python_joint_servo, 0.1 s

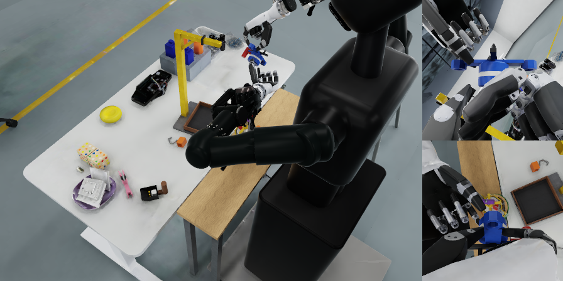R joints 142 -35 -32 105 -2 4 -44, 374 -82 398, -12 48 -87, 98 -9 -19, 21, tips -15 123 191, -16 172 200, -26 128 150, -48 134 143, -69 139 137. L joints -71 32 -10 -116 -104 20 -15, 350 -61 353, 86 -50 10, -19 -51 -84, 53, tips 58 119 193, 59 193 202, 60 135 146, 80 139 136, 101 145 128. Camera -145 775 1143, 40 -48 -78, -77 -64 0
right.servo_j([2.476, -0.607, -0.560, 1.841, -0.040, 0.067, -0.768])
right.gripper.move(0.021)
right.move_thumb(-0.015, 0.123, 0.191)
right.move_index(-0.016, 0.172, 0.200)
right.move_middle(-0.026, 0.128, 0.150)
right.move_ring(-0.048, 0.134, 0.143)
right.move_little(-0.069, 0.139, 0.137)
left.servo_j([-1.232, 0.562, -0.177, -2.024, -1.822, 0.341, -0.258])
left.gripper.move(0.053)
left.move_thumb(0.058, 0.119, 0.193)
left.move_index(0.059, 0.193, 0.202)
left.move_middle(0.060, 0.135, 0.146)
left.move_ring(0.080, 0.139, 0.136)
left.move_little(0.101, 0.145, 0.128)

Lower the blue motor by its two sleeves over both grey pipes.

right.gripper.move(0.000)
right.move_index(-0.016, 0.171, 0.200)
left.servo_j([-1.247, 0.541, -0.179, -1.984, -1.821, 0.357, -0.237])
left.gripper.move(0.059)
